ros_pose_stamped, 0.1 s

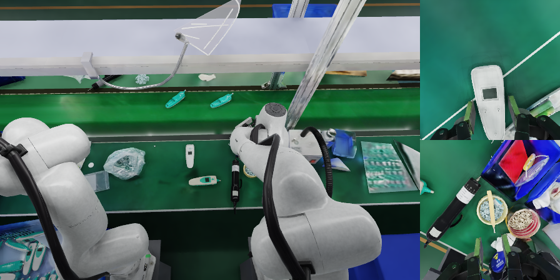R 378 -237 160, 0 1 -100, 67 -75 -1, 32. L 359 662 14, 0 -1 -100, 84 -55 0, 53. Camera -97 -8 1145, 50 -3 -87, -3 -100 1
right_pose: {position: {x: 0.3783, y: -0.2369, z: 0.1600}, orientation: {x: -0.934, y: -0.357, z: -0.001, w: 0.003}}
right_gripper: {position: 0.0320}
left_pose: {position: {x: 0.3587, y: 0.6619, z: 0.0144}, orientation: {x: 0.880, y: 0.475, z: -0.002, w: 0.003}}
left_gripper: {position: 0.0526}

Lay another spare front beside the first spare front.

right_pose: {position: {x: 0.3783, y: -0.2368, z: 0.1601}, orientation: {x: -0.934, y: -0.356, z: -0.001, w: 0.003}}
right_gripper: {position: 0.0322}
left_pose: {position: {x: 0.3592, y: 0.6627, z: 0.0123}, orientation: {x: 0.880, y: 0.475, z: -0.001, w: 0.002}}
left_gripper: {position: 0.0524}
